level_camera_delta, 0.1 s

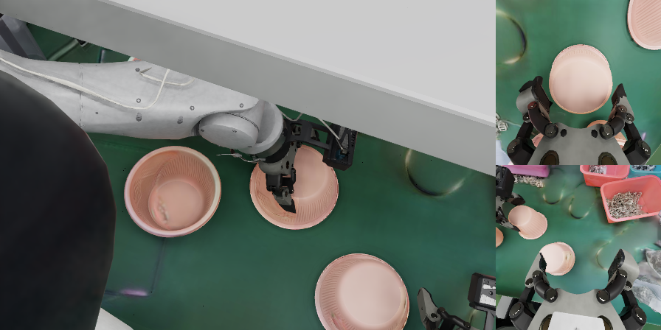R 290 739 75, 17 59 79, 98 1 -22, 121. L 85 877 293, 42 90 -9, -20 0 -98, 114. Camera 949, 0 94 33, 100 0 0

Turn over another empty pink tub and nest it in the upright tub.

L499502499500500501459
